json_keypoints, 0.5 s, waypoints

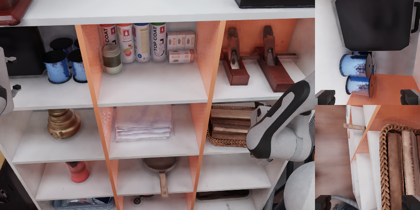R 480 -380 128, 30 17 -94, 95 -13 28, 78. L 539 404 437, 89 -37 -26, 24 -10 97, 75. Camera -141 10 907, 74 -4 -67, -6 -100 -1
{"right": {"points": [443.3, -399.5, 240.3, 433.3, -373.2, 113.8, 526.3, -386.0, 141.7]}, "left": {"points": [431.8, 448.3, 468.8, 550.2, 398.9, 483.3, 527.2, 408.6, 391.4]}}

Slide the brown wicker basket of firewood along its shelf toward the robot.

{"right": {"points": [445.7, -398.5, 237.2, 436.1, -372.3, 110.7, 528.9, -385.1, 138.8]}, "left": {"points": [431.8, 448.3, 468.9, 550.5, 398.8, 484.5, 527.0, 408.7, 390.4]}}
